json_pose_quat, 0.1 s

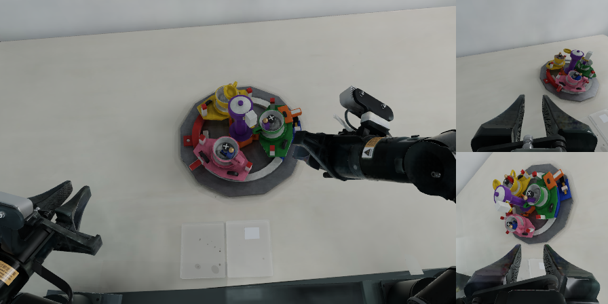R 232 -126 186, 42 46 -78, -16 -81 -56, 33. L 171 244 230, 85 -28 -44, -32 -95 0, 27. Camera 2 0 695, 43 2 -90, -4 -100 -4
{"right": {"position": [0.232, -0.126, 0.186], "rotation": [0.275, -0.933, 0.141, -0.186], "gripper": 0.033}, "left": {"position": [0.171, 0.244, 0.230], "rotation": [0.084, 0.838, -0.136, 0.521], "gripper": 0.027}}

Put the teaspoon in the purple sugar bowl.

{"right": {"rotation": [0.274, -0.933, 0.141, -0.186], "gripper": 0.032}, "left": {"position": [0.174, 0.245, 0.237], "rotation": [0.079, 0.830, -0.141, 0.534], "gripper": 0.028}}
